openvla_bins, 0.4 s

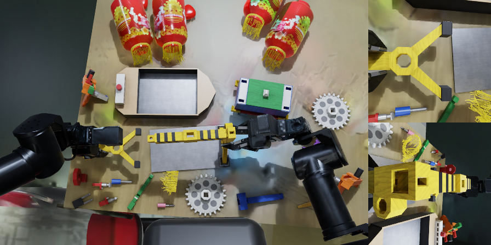R 123 49 1067, -89 17 43, -7 -97 24, 26. L -245 75 1107, 26 23 94, 0 97 -24, 26. Camera 1162, 0 -24 -97

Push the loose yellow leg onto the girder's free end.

128 128 128 128 128 128 0 128 129 129 128 128 129 0
